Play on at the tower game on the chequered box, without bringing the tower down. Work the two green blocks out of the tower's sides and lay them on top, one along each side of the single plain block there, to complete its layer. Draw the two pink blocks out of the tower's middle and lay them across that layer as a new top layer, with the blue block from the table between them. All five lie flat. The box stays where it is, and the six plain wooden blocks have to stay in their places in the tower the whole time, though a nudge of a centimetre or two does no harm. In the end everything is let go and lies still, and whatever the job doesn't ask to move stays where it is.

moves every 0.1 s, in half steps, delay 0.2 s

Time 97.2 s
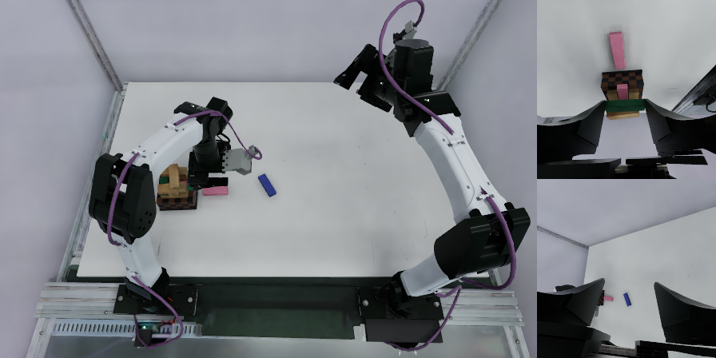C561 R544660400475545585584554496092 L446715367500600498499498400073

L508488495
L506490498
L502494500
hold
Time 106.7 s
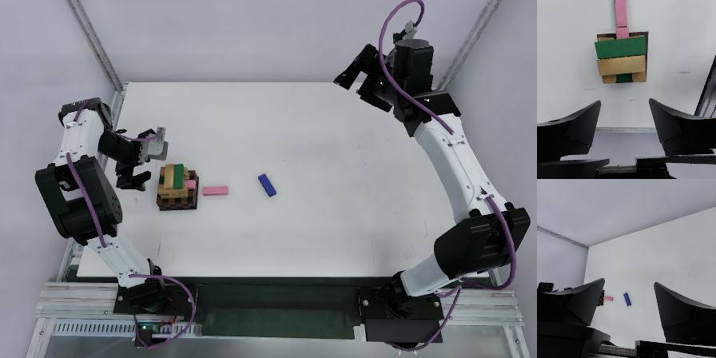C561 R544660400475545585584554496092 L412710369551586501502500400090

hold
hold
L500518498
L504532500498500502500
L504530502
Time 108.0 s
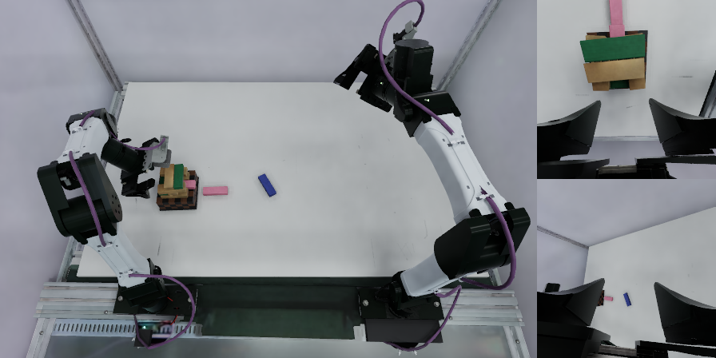C561 R544660400475545585584554496092 L413718367552585500502498400090

L511518513
L509512513
L507508513
L505504512
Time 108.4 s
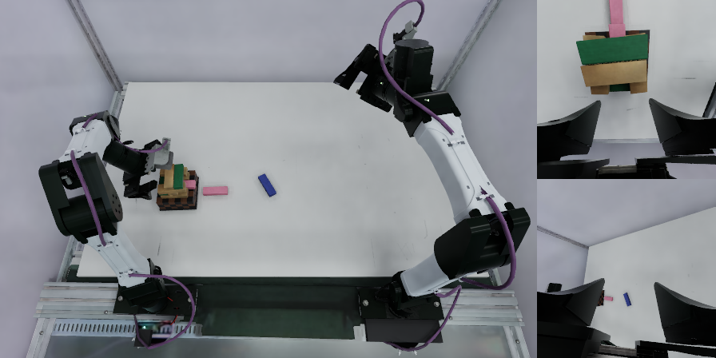C561 R544660400475545585584554496092 L414720367552585500502498400090

L505504510
L505502510
L505502510
L503502508
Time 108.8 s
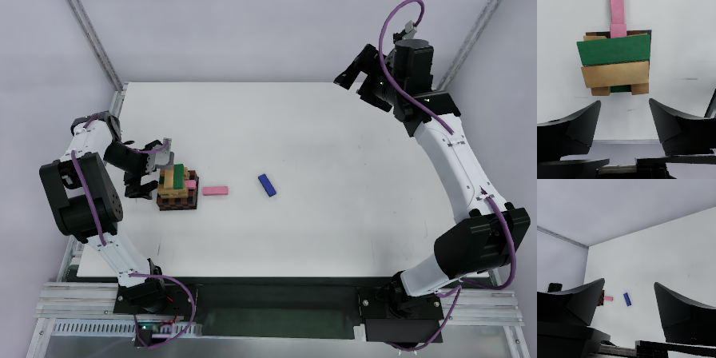C561 R544660400475545585584554496092 L414721367552586500503499400090

L502502506
hold
hold
hold
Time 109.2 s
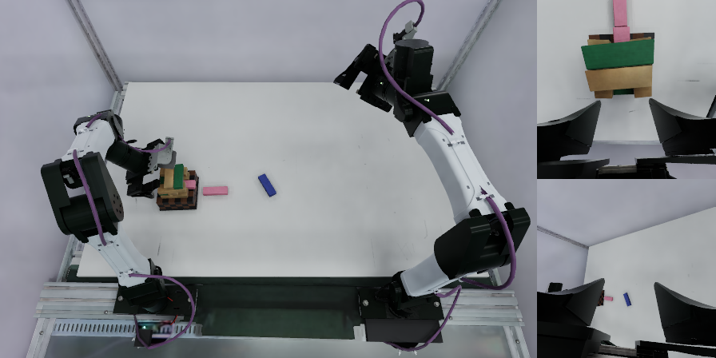C561 R544660400475545585584554496092 L415721369551586501503499400090

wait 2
L504502500
L510502503
L512502503
L512502501
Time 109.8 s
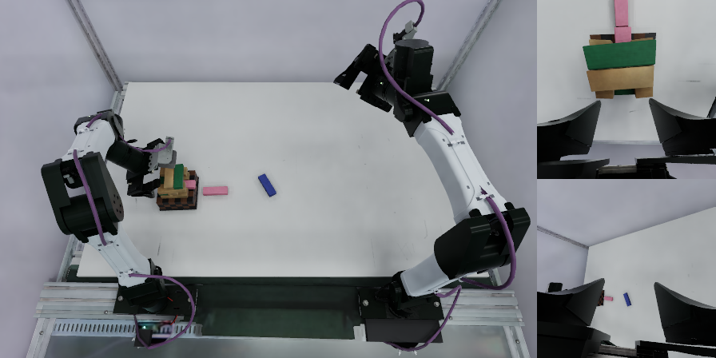C561 R544660400475545585584554496092 L415721369551586501503500400090

L512504501
L512504497496500502500
L514502495
L510500497
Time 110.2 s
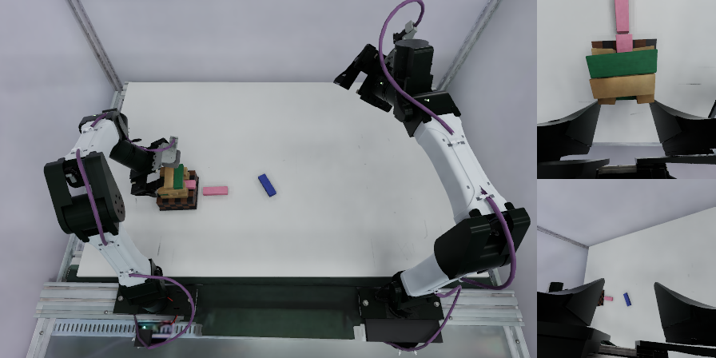C561 R544660400475545585584554496092 L417722369551586501502499400090

L504500496
hold
L496500498
L496500498
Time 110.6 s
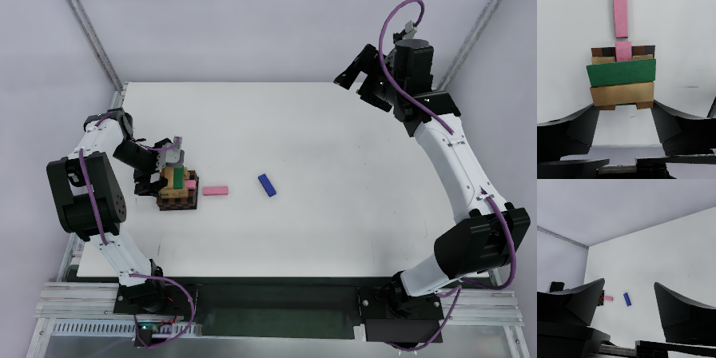C561 R544660400475545585584554496092 L419722369551586499502498400090

L496500498
L496500498
hold
hold
hold
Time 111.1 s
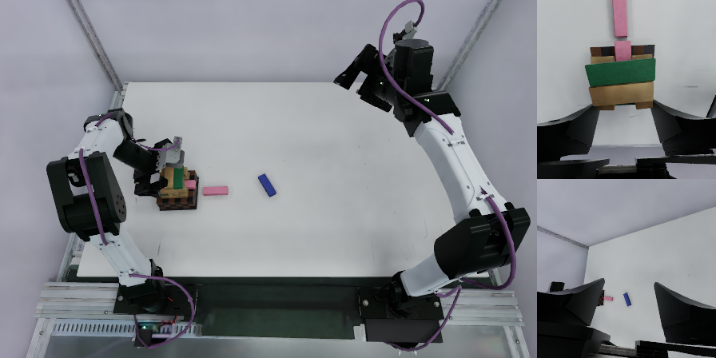C561 R544660400475545585584554496092 L419722369551586499502497400090

hold
L500498500500500500485
L500500500500500500485
L500500500500500500473
L500500500500500500483
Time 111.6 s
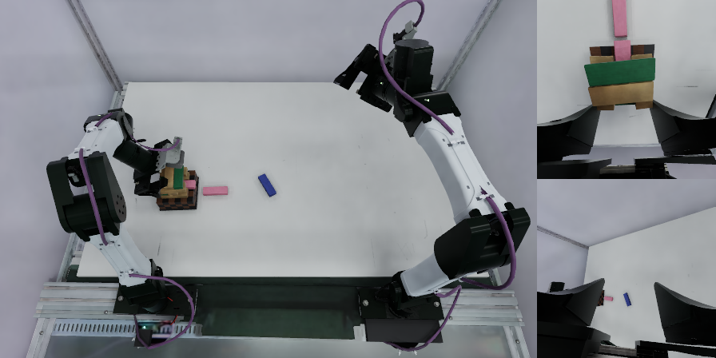C561 R544660400475545585584554496092 L419722369550586499502497400082

L500500500500500500487
L500500500500500500487
L500500500500500500487
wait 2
L494500494498498498490
L489500489
L483498487
L477500484
L471500482
